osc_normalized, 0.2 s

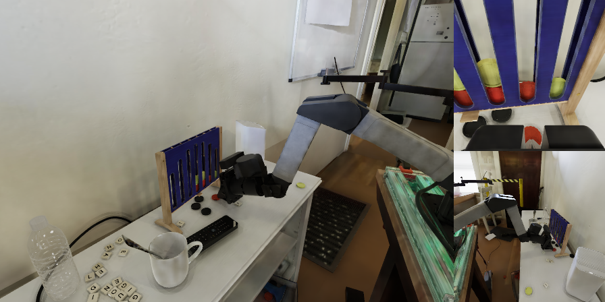R 587 -79 16, 88 -33 -36, -35 -94 1, 0. Camera 318 567 504, 32 -85 -41, -94 -35 0

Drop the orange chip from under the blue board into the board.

[0.035, -0.002, 0.085, -0.015, -0.039, 0.001, 1.00]
